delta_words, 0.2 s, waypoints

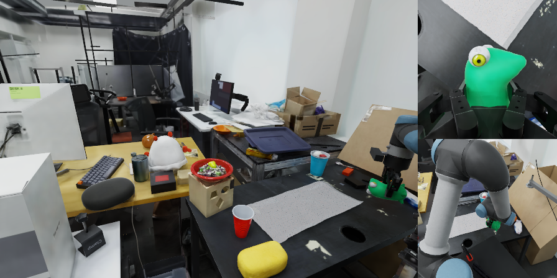R 720 464 694, 0 100 -1, 47 1 88, 53. Camera 579, 0 34 94, 100 -1 0

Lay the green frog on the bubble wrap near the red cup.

R left 78 up 2 near 2 tipaway 1 ccw 8 close 40
